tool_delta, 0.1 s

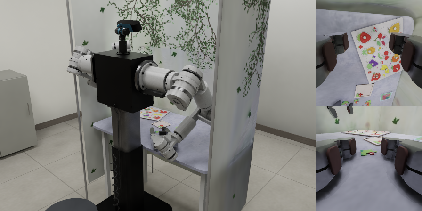R -1 851 1844, -17 9 98, 98 4 17, 68. L -237 752 2179, 17 97 20, 64 -26 73, 102. Camera 869, 0 34 94, 100 0 0

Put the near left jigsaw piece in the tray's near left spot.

R499500500500500499494 L500500500500500500500
